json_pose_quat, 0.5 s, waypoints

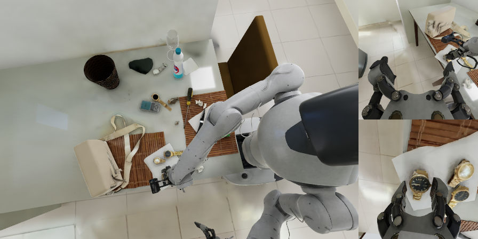R 548 96 30, 36 7 -93, 20 -98 0, 61. L 456 339 248, 93 -26 -27, -27 -96 -1, 121. Camera 459 14 1021, -2 -24 -97, -99 13 -1
{"right": {"position": [0.548, 0.096, 0.030], "rotation": [0.019, -0.978, -0.099, -0.185], "gripper": 0.061}, "left": {"position": [0.456, 0.339, 0.248], "rotation": [0.077, 0.790, -0.114, 0.598], "gripper": 0.121}}

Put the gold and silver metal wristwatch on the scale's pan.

{"right": {"position": [0.540, 0.032, 0.101], "rotation": [0.019, -0.975, -0.104, -0.193], "gripper": 0.062}}
